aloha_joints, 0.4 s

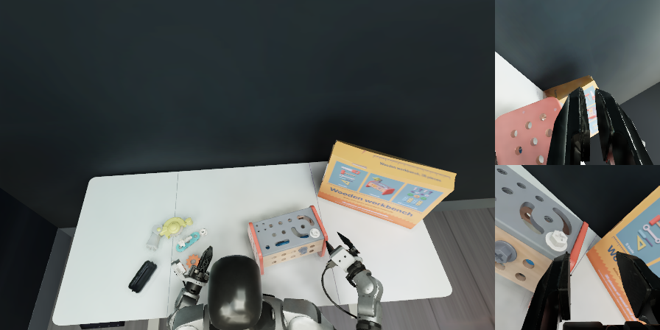R joints 38 -47 -42 -23 31 -9 38, 224 -292 211, 91 32 -27, 42 -73 54, 42. L joints 31 16 10 -50 -85 24 -17, 210 102 218, 85 -44 28, -42 -27 87, 9. Camera -96 -23 1140, 56 -1 -83, -5 -100 -2
[0.542, 0.271, 0.174, -0.869, -1.487, 0.422, -0.293, 0.12, 0.660, -0.814, -0.735, -0.395, 0.537, -0.148, 0.670, 0.52]

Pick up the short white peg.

[0.652, 0.483, 0.444, -0.938, -1.675, 0.433, -0.047, 0.24, 0.660, -0.814, -0.735, -0.395, 0.538, -0.148, 0.670, 0.53]
